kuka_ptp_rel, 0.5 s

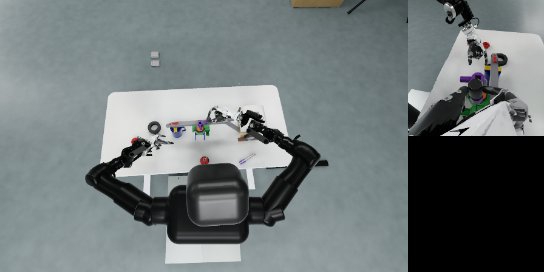R joints 96 -38 -13 88 -24 4 -2, 445 -11 272, -19 85 -49, 98 22 0, 20, tips -17 121 198, -18 161 214, -29 117 165, -49 121 160, -70 124 156. L joints -60 54 0 -93 13 11 28, 400 229 56, 23 -81 -53, 62 54 -57, 92, tips 15 76 203, 16 194 201, 30 114 158, 51 119 153, 72 125 149. Camera 2 26 1207, 35 -1 -94, 0 -100 1

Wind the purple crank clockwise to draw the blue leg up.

R: PTP_REL {A1 0.04, A2 0.02, A3 0.05, A4 0.04, A5 0.07, A6 -0.05, A7 0.02}
R: GRIP(0.0)
L: PTP_REL {A1 -9.46, A2 -3.33, A3 7.71, A4 7.03, A5 13.84, A6 -5.54, A7 3.48}
L: GRIP(95.6)
